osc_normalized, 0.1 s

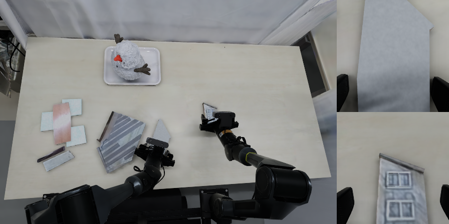R 354 -313 55, 71 5 -70, 8 -100 0, 91. L 212 -60 17, 46 -15 -87, -32 -95 0, 91. Camera 154 -1 871, 25 -13 -96, -1 -99 13

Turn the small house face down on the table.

[0.024, 0.001, -0.051, 0.000, 0.001, -0.004, -0.84, -0.014, 0.010, 0.065, -0.004, 0.001, 0.001, -0.85]
